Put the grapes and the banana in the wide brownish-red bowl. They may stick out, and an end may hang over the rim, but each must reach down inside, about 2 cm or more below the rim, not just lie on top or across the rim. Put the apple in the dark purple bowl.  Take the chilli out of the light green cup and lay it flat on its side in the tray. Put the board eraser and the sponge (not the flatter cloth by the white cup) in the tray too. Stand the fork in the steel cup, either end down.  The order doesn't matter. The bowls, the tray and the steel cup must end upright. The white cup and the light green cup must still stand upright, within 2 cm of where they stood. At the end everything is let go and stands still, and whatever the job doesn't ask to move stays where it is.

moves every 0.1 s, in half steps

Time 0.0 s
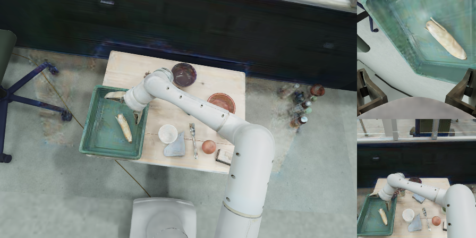C572 R462724320435574480571548448163e576652281

R500508500507494495460
R500514500515486490460
R496522498524472481460
R494530499531464474460
R490536497537452469460
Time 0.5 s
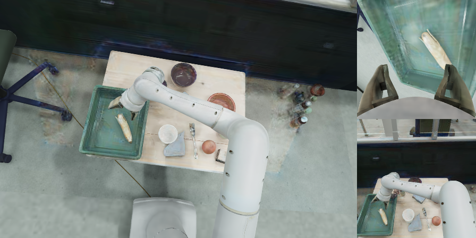C572 R463731321452586484587543475093e569648284

R492542497538444463463
R487542495531442460478
R485542496527440460492
R485536496520446465500
R487530495515454470500
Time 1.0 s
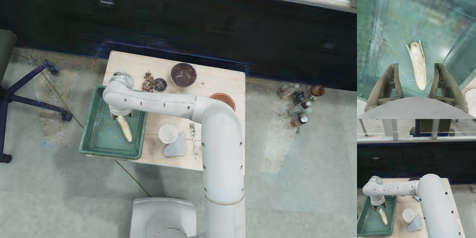C572 R464743321490599493595512530064e548641291

R490522497510468479500
R491514495504478485500
R496506498501488492500
R496502498e486490502
Re494490499
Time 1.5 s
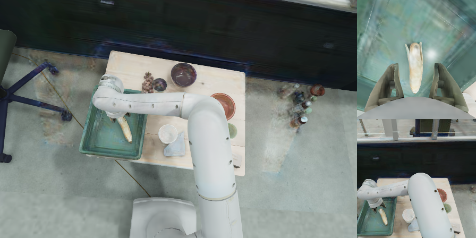C572 R463746320500600495591502542064e540641293

R498496502
hold
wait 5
R500522498
R502542498
R503564494
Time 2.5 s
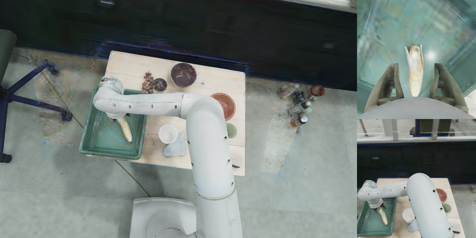C572 R463750321500600496590502543064e539642294

R503572492
R503560492
R503544492
R501522494
R502510496
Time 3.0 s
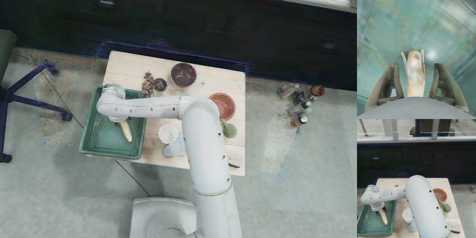C572 R463760320500600495590502543064e538648296

R502506498
R502506498
R502506498
R500504498
R500504498
hold
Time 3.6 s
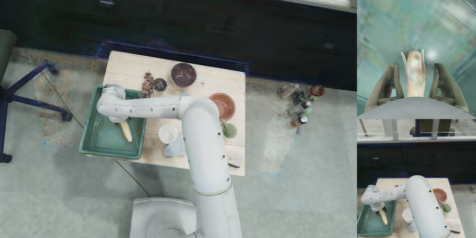C572 R463760320500600495590502543064e538648296

R500502498500500500460
R500500500500500500460
R500500500500500500460
R500500500500500500468
R500500500500500500469
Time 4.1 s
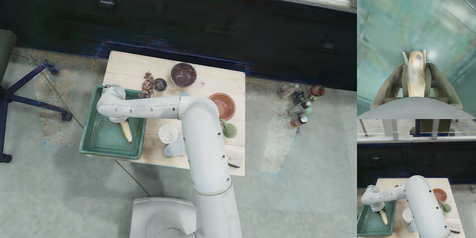C572 R463760320500600495590502543031e538648296

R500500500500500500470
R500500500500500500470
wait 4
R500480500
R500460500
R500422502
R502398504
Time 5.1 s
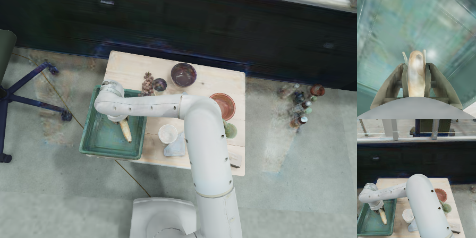C572 R463753319501600494590502543031e539644295

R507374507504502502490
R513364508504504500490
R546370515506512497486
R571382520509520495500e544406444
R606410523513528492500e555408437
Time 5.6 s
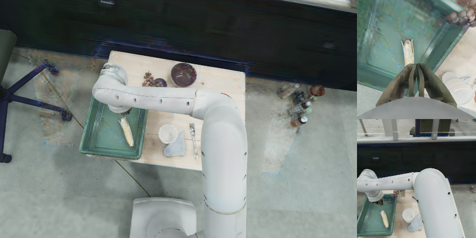C572 R473722320503600498594498533000e546625285

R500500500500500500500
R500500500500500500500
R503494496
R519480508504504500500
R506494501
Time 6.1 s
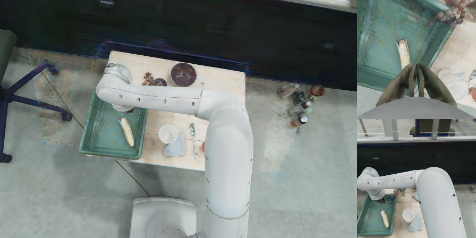C572 R475720321504600499595497531000e548621283

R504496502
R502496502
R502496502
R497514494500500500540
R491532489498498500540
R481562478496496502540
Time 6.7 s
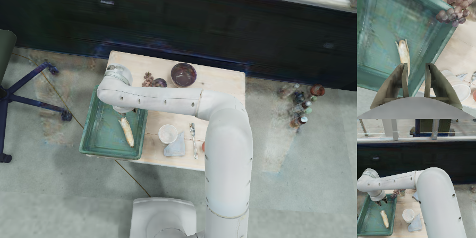C572 R474724320503600499595498531038e548623283

R474582471495494505533
R474592465494494503519e475536527
R476594467494494503507e473540527
R481596474496494500500
R487600477
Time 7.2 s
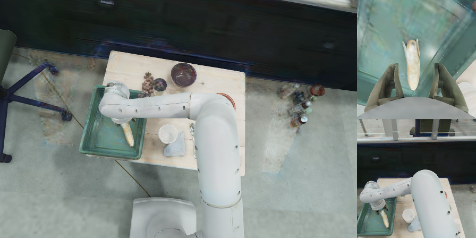C572 R469746314500600497594501535064e543632290

R492586483
R497570488
R499550492
R499538492
R500520496
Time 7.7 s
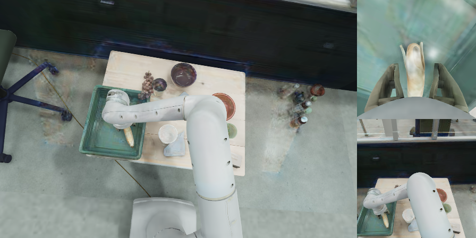C572 R468759312500600496593501535064e540640293

R500510496
R498504498
R498504498
R500504498
R500504498
R500502498498500500460
R498502500498500500460
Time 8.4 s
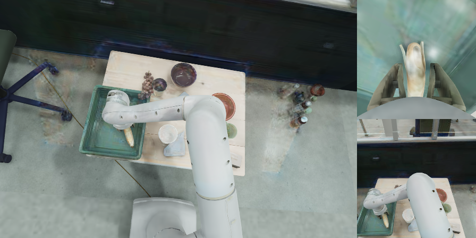C572 R468760312500600495593502536042e540640294

R500500502500500500460
R500500500500498500466
R500500500500500500467
R500500500500500500467
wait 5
R500482500
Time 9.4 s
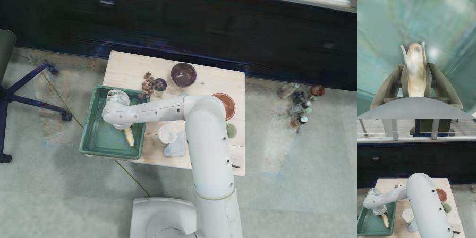C572 R468760312500600495593502536033e540640294

R500464500
R500430502
R502408504
R501382506
R501366506
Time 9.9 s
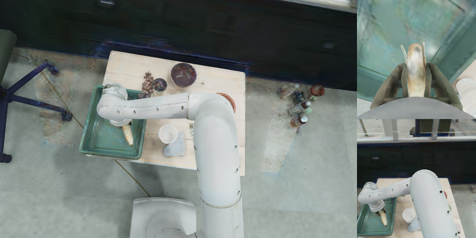C572 R469739311501600494593501536033e544629288

R518364512504506502490
R536370516506512499490
R576400525509522495490
R602428530513530492490
R629460531515534488490
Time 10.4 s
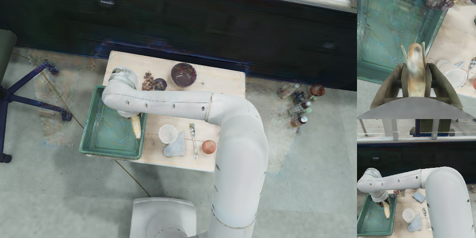C572 R484715315505600500598495520033e555614275

R637478532515536488490e557454441
R641488531515536490490e555458441
R639486532517536490490
R639486532519536492490
R639488530519536494490
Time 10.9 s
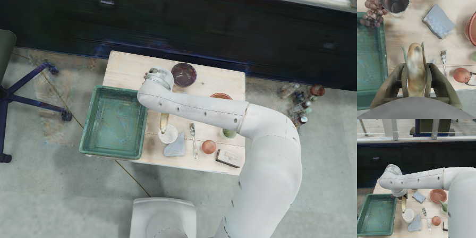C572 R517713323515598512598486488033e568606262

R642488527517536494490
R640488527517536494490
R640488527519536494490
R640490527521536493490
R640490527522536495490
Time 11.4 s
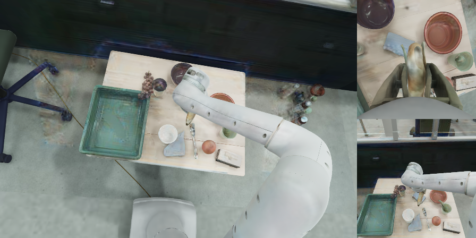C572 R550712331526594522588486455033e579603251

R638490526522534497490
R640488525522534497490
R640488525522534497490
R638492526522534499490
R638494524522534499490
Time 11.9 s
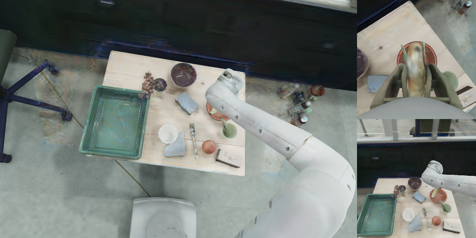C572 R584710339536588532571497430033e587604243

R623496521520530500490
R607496517518524502490
R576498511514516500490
R555498505510512501490
R525500503504506502490
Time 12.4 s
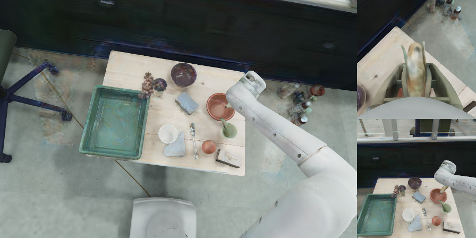C572 R603709343541583537560507420033e592606240

R514500498
R504500500
R504500500
R504500500
R504500500
R504500500
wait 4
R500516500
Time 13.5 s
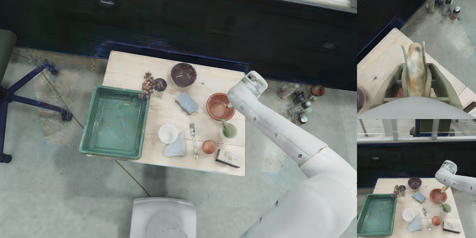C572 R604709344541583537559507419033e593607240

R500534500
R500568498
R498592496
R495610495
R496614497
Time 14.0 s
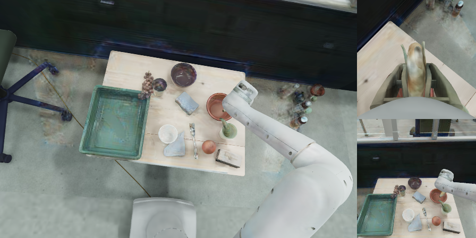C572 R605726344542583538558508419033e595613246

R494598499
R492578499
R492554499
R492540499
R494520501
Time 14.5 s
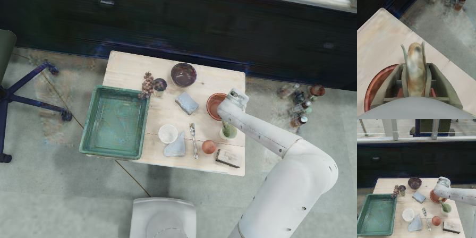C572 R605743343541583537558507419033e597622253

R494508501
R494502503
R494500503
R494500503
R494500503
hold
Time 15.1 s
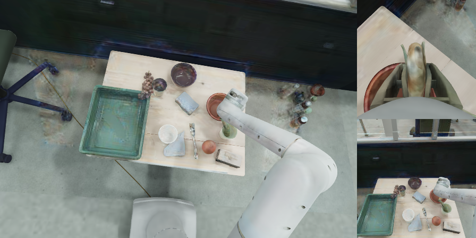C572 R605744343541583537558507419033e596623253

hold
hold
R500500500500500500517
R500500500500500500517
R500500500500500500514
hold
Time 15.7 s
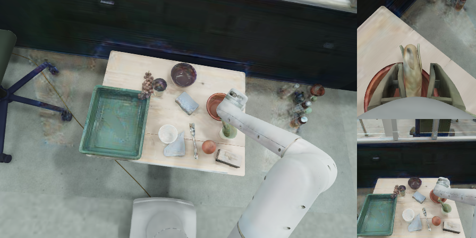C572 R604744343541583537559507419049e596622253

hold
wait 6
R498480496
R493462495
R490436487496488502500
R487422477490474503500
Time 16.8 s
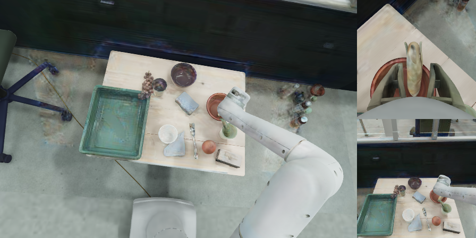C572 R602738342538585537563505422049e596619250

R492428467489456507500
R487444461485440510500
R496462452487434510500
R494472454493428511500
R498484450499426510500
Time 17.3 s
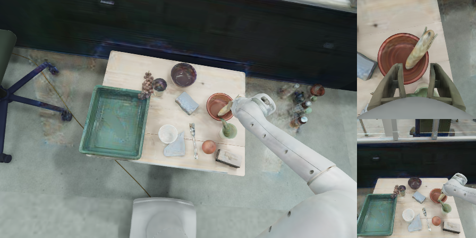C572 R596726330504592540597505478049e601610230

R500488454501432510500
R506492469503460508500
R502496469509456507500
R489498463511438509500
R504498469507462507500
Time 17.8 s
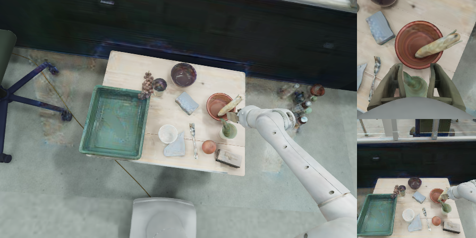C572 R595724322477589540594510531049e610615215

R504498467515460508500
R489494461523434509500
R498500454526440511500
R499500462526450511500
R501502472519468510500
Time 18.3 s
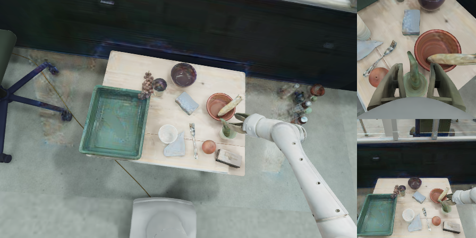C572 R593724314451579538565504576049e619628203

R502500482513482506500
R503500490506492503500
R506500497
R504500498
R504498498
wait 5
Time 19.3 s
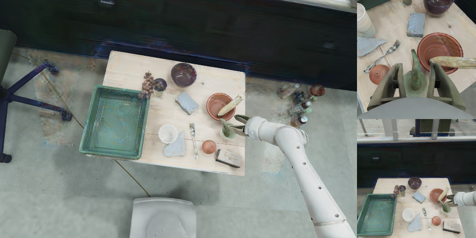C572 R593724313447576539561502579049e621633200

hold
R495522505500500500506
R487544510500500500506
R479562513
R475570513
R477556511
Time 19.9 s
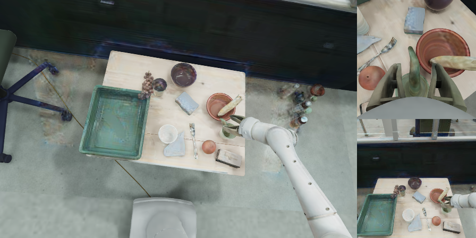C572 R590735316448576539561501579055e623638204

R481540506
R491520505
R494510501
R496504500
hold
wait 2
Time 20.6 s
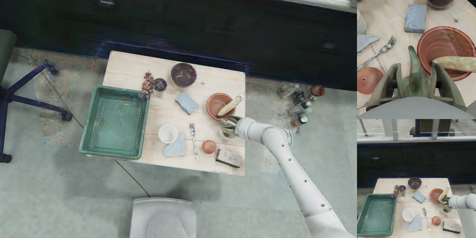C572 R589739316447576539561502579055e623640206

R498502500500500500460
R500500500500500500460
R500500500500500500460
R500500500500500500478
R500500500500500500478
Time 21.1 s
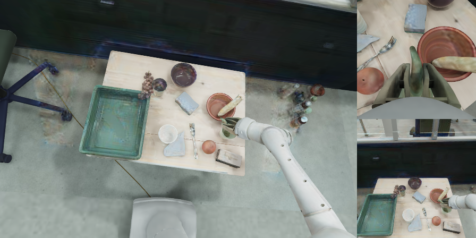C572 R589739316447576539561502579023e623640206

R500500500500500500478
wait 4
R496482502
R495462505
R491424509
R488398514
R482374518500502498490
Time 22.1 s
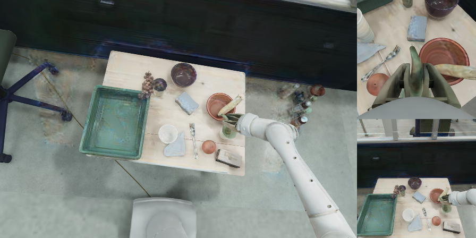C572 R586724317447576538561503579023e620632205

R478362521
R444388521492506497490
R416422518481512494490
R381468512473516491490
R364498510467520490490
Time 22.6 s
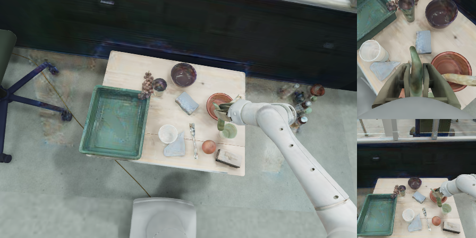C572 R567706320454584530572515567023e609615213

R354516508467520490490
R352522510468520488490
R352524508468520486490
R350524508468522486490
R350524508470522485490
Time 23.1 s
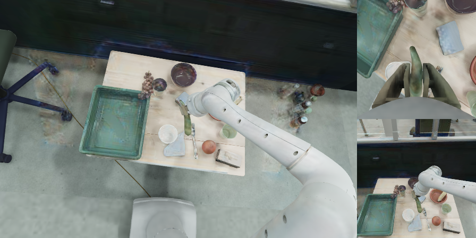C572 R531713321469594512589524539023e591608241

R350526508470522485490
R348526510472524483490
R348532508472524483490
R350540506474522483490e384548625
R353550504474522481490
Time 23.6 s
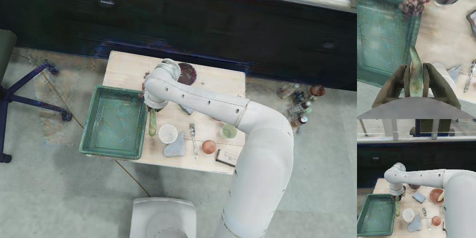C572 R496720323486599492599515508023e566615271

R365572502476522483490
R375588501480520482490
R409610499484514486490
R433622498489508491490
R469608498493504495490
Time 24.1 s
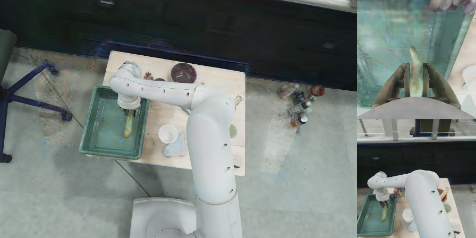C572 R473744323495598480600503491023e541632291

R487588495
R498560500
R500542500
R498520502
R498506502
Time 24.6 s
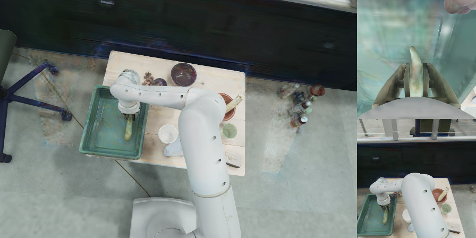C572 R472756323496598479600502491023e537640295

R498498504
hold
hold
hold
R500500500500500500530
R500500500500500500530
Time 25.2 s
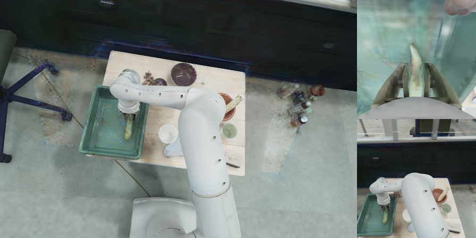C572 R472756323496598479600502491037e537640295

R500500500500500500523
R500500500500500500505
hold
hold
hold
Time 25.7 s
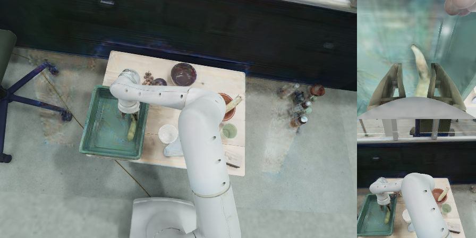C572 R472756323496598479600502491051e538639295

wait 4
R500478502
R500456504
R505416505
R513390505502498502500
R550386496506494503500
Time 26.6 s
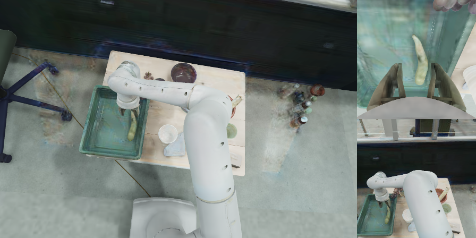C572 R474740323496598479600503493051e542631290

R584396482508490503500
R619424469508486501500
R632448460508484503500
R642474455510486503500
R646486454510486501500
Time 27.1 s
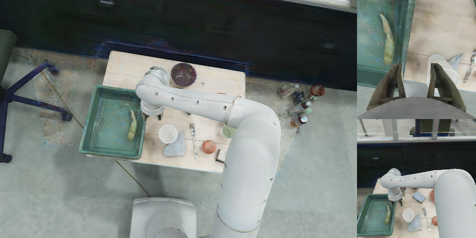C572 R503727313496599486599505509051e565615271

R645492450510484501500
R643494448510484501500
R645496448508486499500
R645496448508486499500e584478391
R643498448510484501500e577482386
